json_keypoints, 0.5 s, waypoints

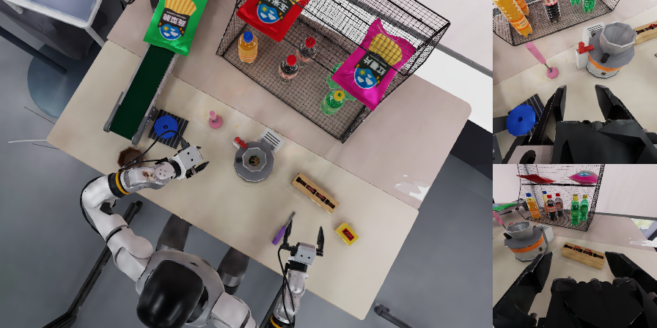R 277 -231 153, 92 23 -31, 24 -97 0, 81. L 318 134 135, 65 -35 -67, -51 -86 -4, 43. Camera 263 -42 1268, 8 4 -100, 47 -88 0
{"right": {"points": [166.6, -258.1, 190.5, 265.3, -181.9, 153.2, 289.3, -279.6, 153.0]}, "left": {"points": [240.1, 176.2, 215.5, 301.9, 106.7, 133.4, 334.1, 160.7, 136.1]}}

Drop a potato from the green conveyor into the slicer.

{"right": {"points": [166.6, -258.0, 190.2, 265.2, -181.2, 153.1, 289.5, -280.1, 152.9]}, "left": {"points": [178.5, 251.5, 191.0, 278.7, 188.7, 153.1, 296.8, 249.7, 153.3]}}
